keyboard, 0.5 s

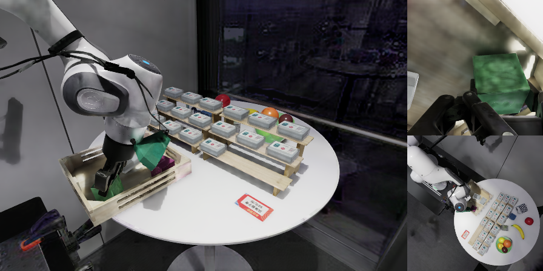R -256 408 464, -40 92 -1, -14 -7 -99, 51. Camera 453, -1 49 87, 100 1 0

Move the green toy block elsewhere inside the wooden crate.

> z16
